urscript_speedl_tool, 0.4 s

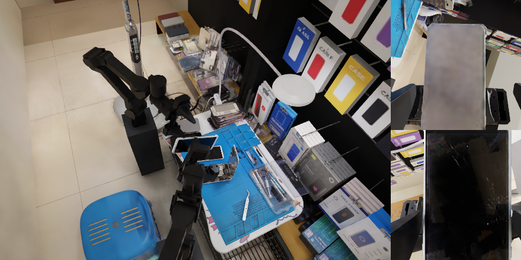R -2 754 458, 1 14 99, -27 95 -14, 73. L -17 751 531, 68 14 -72, 32 -94 12, 86. Camera 975, 1 82 58, 100 -1 0

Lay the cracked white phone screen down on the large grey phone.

speedl(in_tool([-0.003, 0.000, 0.007, 0.02, 0.00, 0.09]), a=5) # right
rq_move(70) # right
speedl(in_tool([0.005, -0.010, -0.001, 0.06, 0.04, 0.00]), a=5) # left
rq_move(0) # left
